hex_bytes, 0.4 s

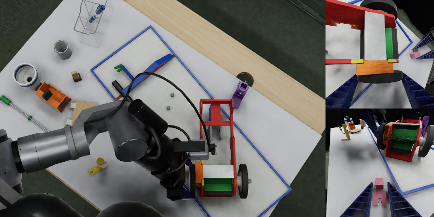R 125 1178 -52, -40 29 87, 91 0 42, 32. L 69 1138 102, 57 77 -30, -2 -35 -94, 84. Camera 1197, 0 97 24, 100 0 0

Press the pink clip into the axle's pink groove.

7FA7FC85B7F38037FAFFF800800800800800800947
